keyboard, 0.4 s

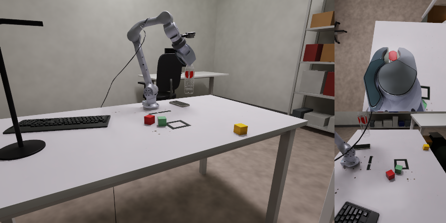R 146 36 1280, 50 75 43, 57 9 -82, 32. Camera 334, 0 28 96, 100 0 0

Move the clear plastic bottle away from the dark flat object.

> d1 f1 w1 x32
